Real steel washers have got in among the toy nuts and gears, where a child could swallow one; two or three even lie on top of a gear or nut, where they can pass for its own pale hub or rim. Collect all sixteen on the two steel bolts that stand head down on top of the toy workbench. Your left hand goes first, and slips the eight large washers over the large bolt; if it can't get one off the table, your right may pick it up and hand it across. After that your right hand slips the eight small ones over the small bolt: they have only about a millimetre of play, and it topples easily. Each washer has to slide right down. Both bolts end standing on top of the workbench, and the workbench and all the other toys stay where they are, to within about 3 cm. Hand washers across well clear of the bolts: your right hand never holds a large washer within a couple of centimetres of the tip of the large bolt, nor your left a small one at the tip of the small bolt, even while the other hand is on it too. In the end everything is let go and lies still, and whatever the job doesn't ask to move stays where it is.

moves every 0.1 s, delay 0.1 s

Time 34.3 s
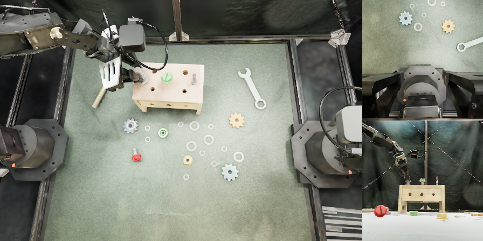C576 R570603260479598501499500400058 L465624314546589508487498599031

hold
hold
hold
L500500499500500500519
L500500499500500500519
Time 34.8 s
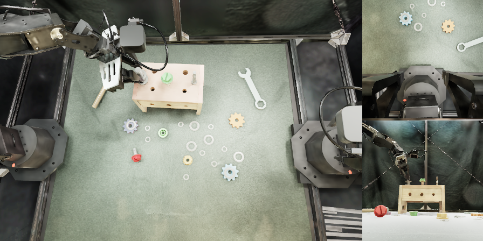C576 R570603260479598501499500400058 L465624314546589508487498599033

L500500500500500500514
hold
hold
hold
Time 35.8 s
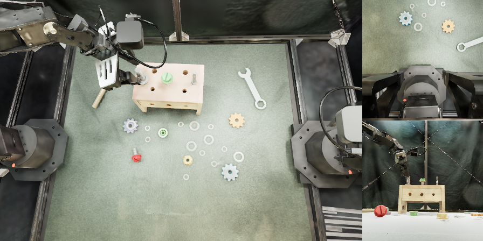C576 R570603260479598501499500400058 L464617312545589507487499599049

L520467448500496500500
L529483438501492501500
L532492437501489502500
L534514447501485504500
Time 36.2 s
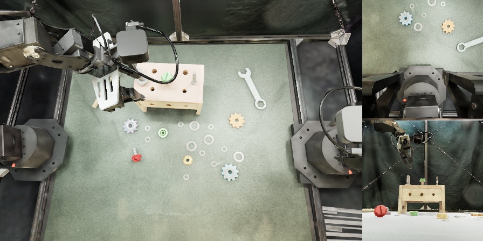C576 R570603260479598501499500400058 L472610292542590511475501597049

L537530457501483505500
L536546473500482505500
L534555483500482505500
L533559491500483504500
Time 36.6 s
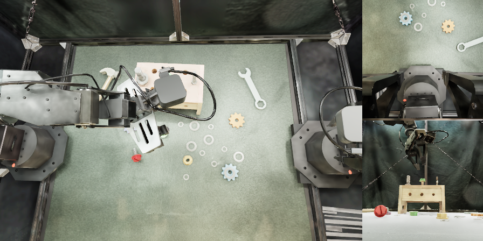C576 R570603260479598501499500400058 L483622280534593517455500589049

L533560491501484503500
L530553491501489502500
L527547491501493502500
L521533494501496500500
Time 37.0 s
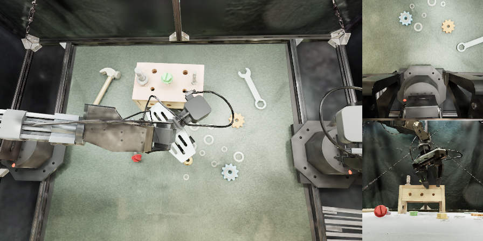C576 R570603260479598501499500400058 L493643276525594522439497579049

L516524497
L511514498
L508509499
L505502499
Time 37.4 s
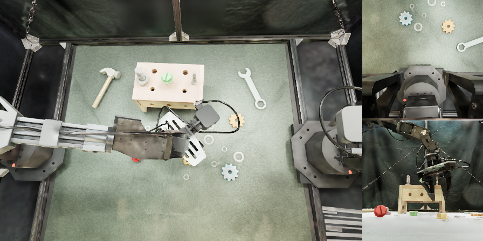C576 R570603260479598501499500400058 L498653275524594523437497577049

L503498500
L503495500
L502496500
L502495500
L502495500
L501496501
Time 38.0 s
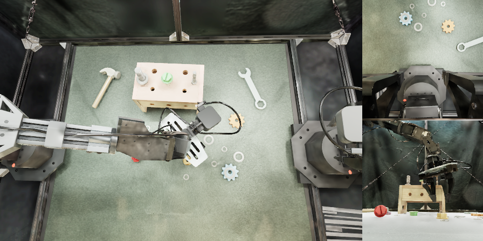C576 R570603260479598501499500400058 L499653275524594524437497577049

L500497501
L500497500
L500497500
L500497500
L500498499
L500498500
L500498501
L500497501
hold
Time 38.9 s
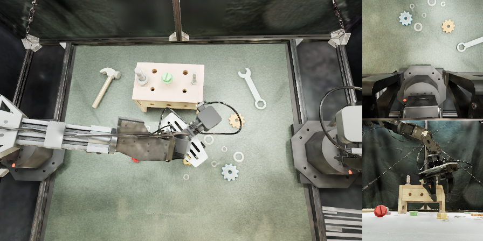C576 R570603260479598501499500400058 L499653275525594524437497578049

hold
hold
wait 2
L507503501
L514506503
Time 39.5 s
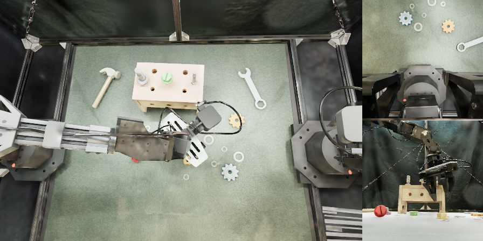C576 R570603260479598501499500400058 L499652275525594524437497578049

L527513504
L536521505
L531525507
L524525507
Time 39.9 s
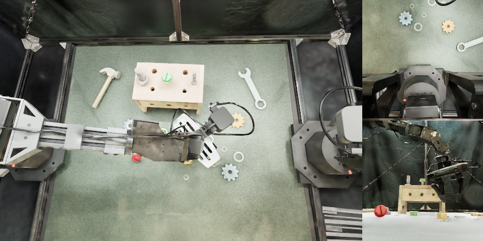C576 R570603260479598501499500400058 L510655275526594524438498578049

L513523506
L507520504
L503519504
L502517503
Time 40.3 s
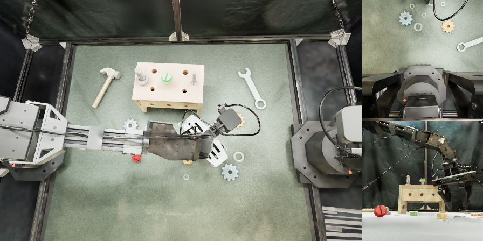C576 R570603260479598501499500400058 L513661275526594524438497578049

L501515504
L500514505
L499514505
L499512505
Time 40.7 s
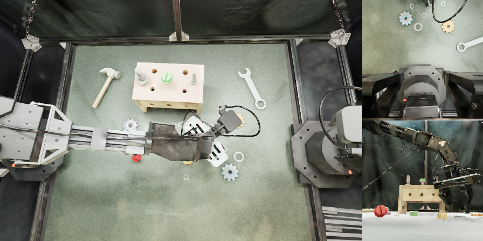C576 R570603260479598501499500400058 L514662275526594524438498578049

L499511505
L499510504
L498510504
L498510504
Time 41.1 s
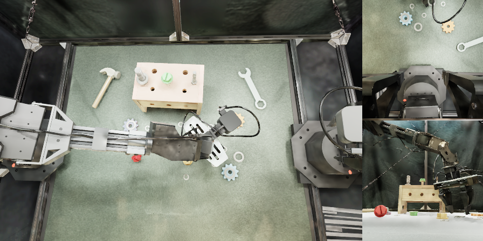C576 R570603260479598501499500400058 L514663275526594524438498578049

L499508504
L498507504
L499505502
L499502501
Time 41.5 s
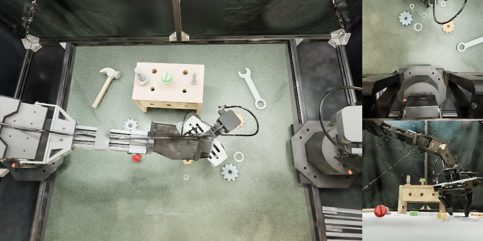C576 R570603260479598501499500400058 L513665276525594524437497578049

L500502501
L500502501500500500472
L500502501500500500472
L499502501500500501483
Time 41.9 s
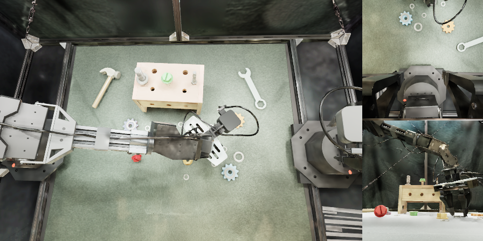C576 R570603260479598501499500400058 L514665276526594524437497578034

L499502501500500501491
L499501500499500501491
L499501500500500500491
L499501501
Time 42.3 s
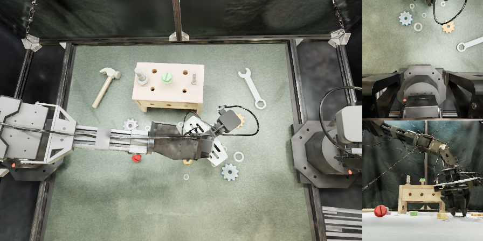C576 R570603260479598501499500400058 L514665276525594524437497578031

L499501501
L499502501
L498502500
L498502501
L498501501
L498501501
L498501501
hold
L498501500
L498501501
L498496500
L498490500
L495475499
L492462498
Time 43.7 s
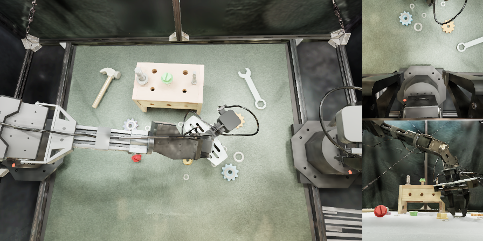C576 R570603260479598501499500400058 L512665276524594524437496578031

L481440495500505496490
L472425490501510492490
L463421487502514489490
L459423484503516488490
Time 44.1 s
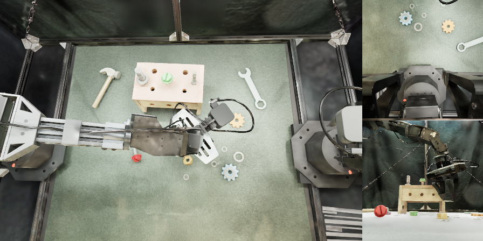C576 R570603260479598501499500400058 L503646277529593523443497582031

L456427483504519488490
L454430484504520488490
L453437500504520488490
L453443516503520488490
